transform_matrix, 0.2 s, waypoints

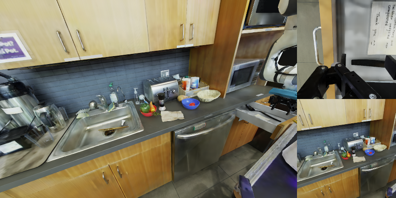R 163 -471 134, 2 -4 -100, 99 -17 3, 66. Camera 75 560 600, 82 -37 -43, -46 -88 -12
matrix: 0.169 0.985 0.021 0.163 0.985 -0.168 -0.040 -0.471 -0.036 0.027 -0.999 0.134; gripper: 0.066

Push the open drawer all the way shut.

matrix: 0.160 0.980 0.120 0.068 0.987 -0.159 -0.013 -0.451 0.006 0.120 -0.993 0.151; gripper: 0.026
